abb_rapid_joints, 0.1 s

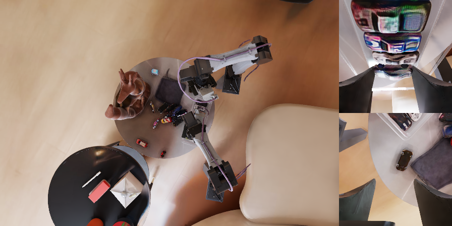R joints 23 81 66 -79 -20 -101, 195 -201 137, -19 29 -94, 84 55 0, 70. L joints -55 106 65 -51 1 42, 179 90 20, -3 3 -100, -99 12 3, 64. Camera 300 26 1290, 2 -4 -100, -99 -16 -1
T_ROB_R: MoveAbsJ [23.3,81.2,66.4,-78.9,-19.5,-100.7], vmax, fine, tool0;
T_ROB_R: g_MoveTo 69.9;
T_ROB_L: MoveAbsJ [-55.1,106.4,65.0,-50.6,0.6,41.8], vmax, fine, tool0;
T_ROB_L: g_MoveTo 64.0;

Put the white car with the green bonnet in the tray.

T_ROB_R: g_MoveTo 70.3;
T_ROB_L: MoveAbsJ [-54.9,106.3,64.8,-50.5,1.2,41.2], vmax, fine, tool0;
T_ROB_L: g_MoveTo 24.0;
